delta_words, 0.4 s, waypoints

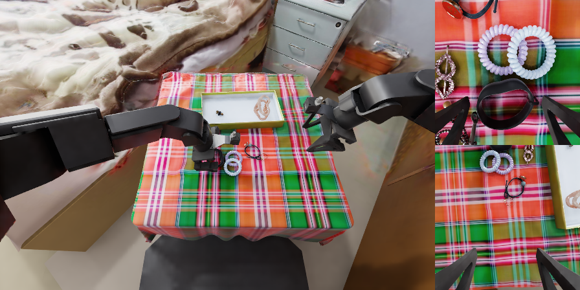R 241 426 273, -43 90 4, 8 -1 100, 71. L -9 551 277, 33 94 -1, -3 0 -100, 88. Base. Camera 568, 0 86 50, 100 0 0

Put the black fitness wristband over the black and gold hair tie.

R right 0 open 1 L left 1 down 2 away 1 tipleft 1 close 6 B500500500
